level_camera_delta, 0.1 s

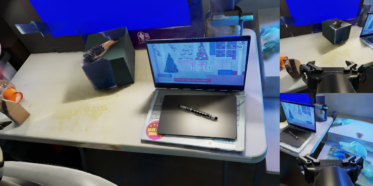R 323 505 233, -10 61 79, 99 -1 13, 102. L -604 496 463, 44 59 68, 84 1 -54, 102. Camera 690, -20 72 66, 96 27 0

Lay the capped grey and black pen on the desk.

L507501502500504501460
